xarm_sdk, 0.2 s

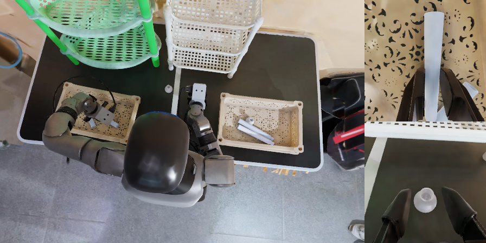R 340 -79 27, 87 -1 -50, 0 -100 2, 40. L 179 293 15, -8 -17 -98, -90 43 0, 16. Camera -27 -35 920, 24 1 -97, 10 -99 2
right.set_servo_cartesian([339.8, -78.7, 26.8, 177.7, -60.2, 2.1])
right.set_gripper_position(417)
left.set_servo_cartesian([179.3, 293.0, 14.6, 179.9, -10.9, -115.5])
left.set_gripper_position(168)

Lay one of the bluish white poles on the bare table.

right.set_servo_cartesian([328.8, -70.9, 51.6, 179.5, -61.3, 1.6])
left.set_servo_cartesian([177.7, 294.9, 13.7, 179.6, -10.5, -115.2])
left.set_gripper_position(0)
